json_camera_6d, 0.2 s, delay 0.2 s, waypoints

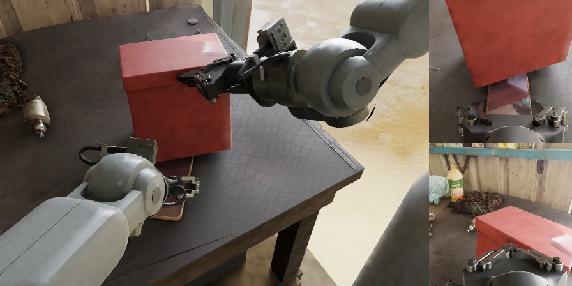R -60 -111 756, -71 -9 70, 59 -61 52, 0. L -90 73 856, 9 1 100, 99 9 -9, 89. Camera 714, 0 -65 -76
{"right": {"position": [-0.060, -0.111, 0.756], "rotation": [-0.379, -0.786, -0.488, 0.593, -0.611, 0.524], "gripper": 0.000}, "left": {"position": [-0.090, 0.073, 0.856], "rotation": [0.094, -0.996, 0.000, 0.992, 0.093, -0.091], "gripper": 0.089}}

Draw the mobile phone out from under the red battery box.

{"right": {"position": [-0.059, -0.121, 0.760], "rotation": [-0.378, -0.786, -0.488, 0.600, -0.610, 0.517], "gripper": 0.000}, "left": {"position": [-0.089, 0.075, 0.857], "rotation": [0.101, -0.995, 0.002, 0.991, 0.100, -0.087], "gripper": 0.089}}
